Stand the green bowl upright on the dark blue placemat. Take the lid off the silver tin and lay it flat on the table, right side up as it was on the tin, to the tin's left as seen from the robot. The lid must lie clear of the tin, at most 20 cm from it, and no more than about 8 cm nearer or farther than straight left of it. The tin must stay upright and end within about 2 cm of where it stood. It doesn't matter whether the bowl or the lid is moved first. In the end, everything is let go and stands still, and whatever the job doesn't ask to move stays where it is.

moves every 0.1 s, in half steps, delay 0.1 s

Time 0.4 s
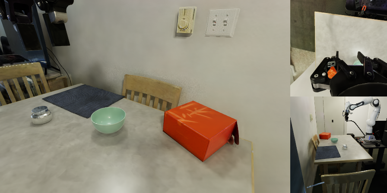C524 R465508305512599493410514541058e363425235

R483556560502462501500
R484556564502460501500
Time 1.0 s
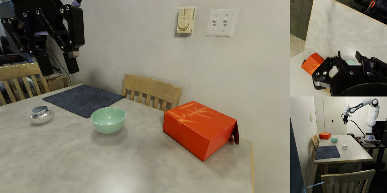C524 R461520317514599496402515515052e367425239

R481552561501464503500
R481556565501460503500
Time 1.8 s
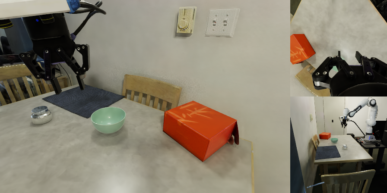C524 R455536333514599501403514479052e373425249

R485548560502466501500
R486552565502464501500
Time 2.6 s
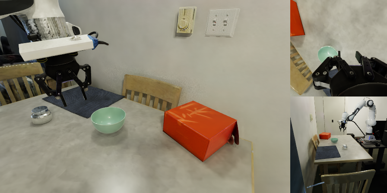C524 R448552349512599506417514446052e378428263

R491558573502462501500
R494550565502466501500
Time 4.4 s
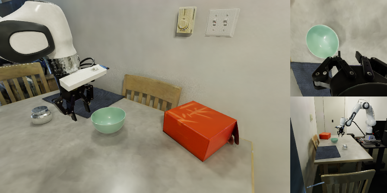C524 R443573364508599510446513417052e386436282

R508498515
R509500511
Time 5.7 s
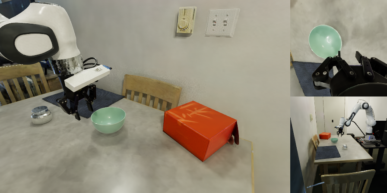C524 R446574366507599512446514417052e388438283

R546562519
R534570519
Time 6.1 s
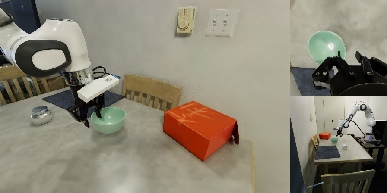C524 R452583367507599512446514417052e393444289

R508550515
R505530512
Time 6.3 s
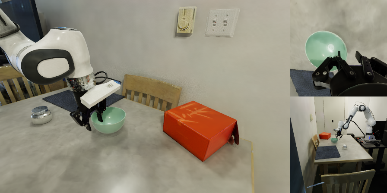C524 R453588368507599512446514417052e395447292

R506512508
R504502508
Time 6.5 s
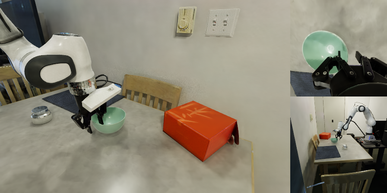C524 R453591369507599511446514417052e396449293

R503498505
R501498503500500500460
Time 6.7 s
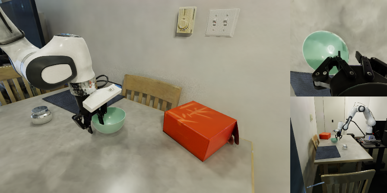C524 R453591369507599512446514417052e397449294

R499498502500500500460
R500500500500500500460
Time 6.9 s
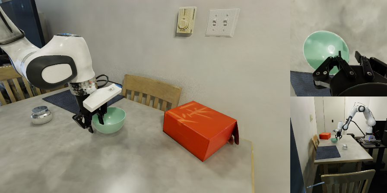C524 R453591369507599512446514417044e397449294

R500500500500500500461
R500500500498500499472
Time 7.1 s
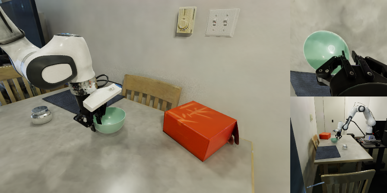C524 R453590369507599512446514417023e397449294

R500500500498500499482
R500500500498500499493
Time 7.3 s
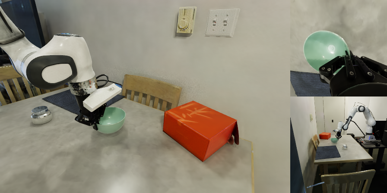C524 R453590370507599512446514417007e397449294

R499500497498500499495
R499500497498500499495
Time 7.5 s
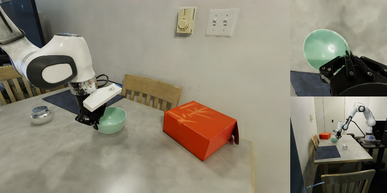C524 R453590370507599512446514417006e397449294

R499500497498500499495
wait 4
R501478498
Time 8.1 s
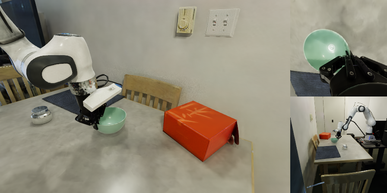C524 R453590370508599512446514417006e397449294

R501456498
R501434498
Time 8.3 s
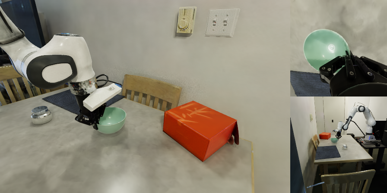C524 R453590370507599511446514417006e396449294

R501414496
R500424494
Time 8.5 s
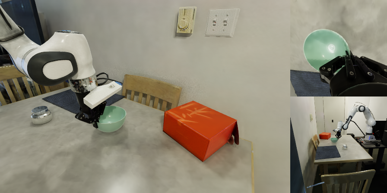C524 R453587370507599511447513416006e395448293

R499444491
R497466489
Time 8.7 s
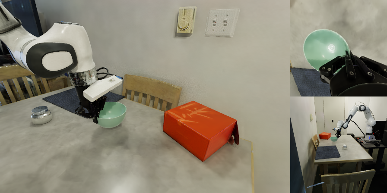C524 R454582371507599511447513416006e394446291

R495482488
R496488486
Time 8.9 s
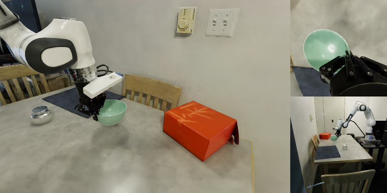C524 R454581371507599511447513417006e394445290

R495488488
R497488491
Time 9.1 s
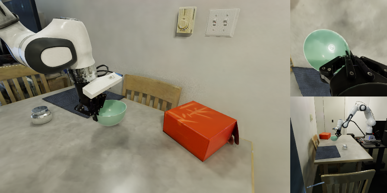C524 R454581370507599511446513417006e394444290

R497490495
R499492497
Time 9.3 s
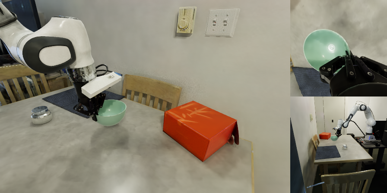C524 R453580370508599511446513417006e393444289

hold
hold
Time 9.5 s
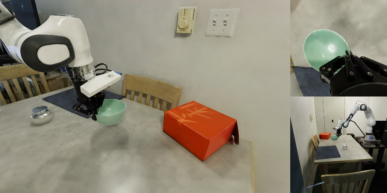C524 R453579369508599511446513417006e393443288

R501504503
R501504503
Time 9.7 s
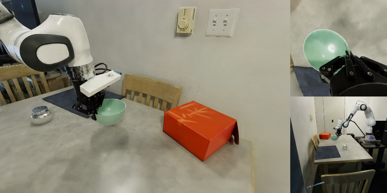C524 R453579369508599511446513417006e393443288

R501504503
R501504503
R501504503
R501504503
R501504503
R501504503
R484504524
R464504547
R449504568
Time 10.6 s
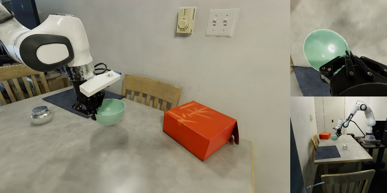C524 R452579370508599511446513417005e392443289

R440504582
R440504588
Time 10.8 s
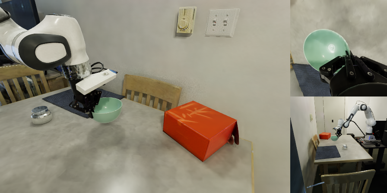C524 R447579374508599511446514417005e391443290

R462506568
R464506566
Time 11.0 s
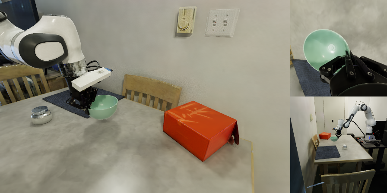C524 R442579380508599512446514417005e389444292

R466506569
R459504577
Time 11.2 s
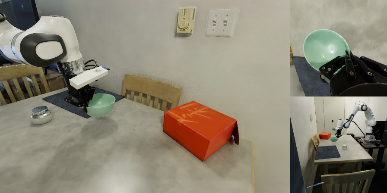C524 R438579384508599512446514417005e388445294

R465504564
R461506569
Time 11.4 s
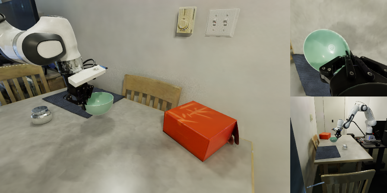C524 R435578388508599512446514417005e387446296

R458506573
R452506579
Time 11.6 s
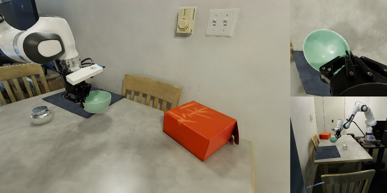C524 R431578392508599512446514417005e385447298

R462506568
R459508571
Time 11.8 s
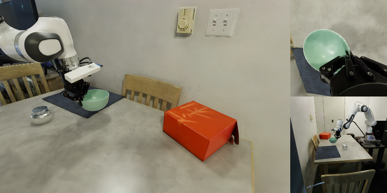C524 R427578397508599512446514417005e384449300

R457508575
R452506583
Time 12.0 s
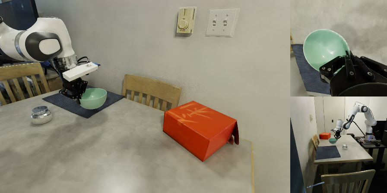C524 R424579401508599512446514417005e383450302

R461506569
R458508573
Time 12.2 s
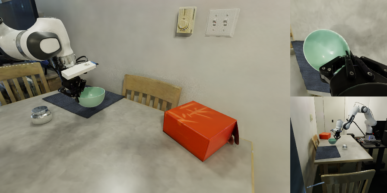C524 R420578406509599511446514417005e382452304

R455508576
R450508585
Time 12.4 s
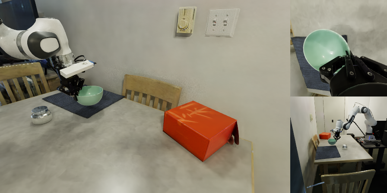C524 R416578410509599511446514417005e380454306

R459508571
R455508574
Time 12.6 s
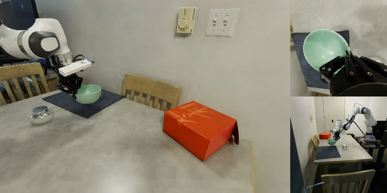C524 R412578415509599511446514417005e379456308

R454508578
R450506585
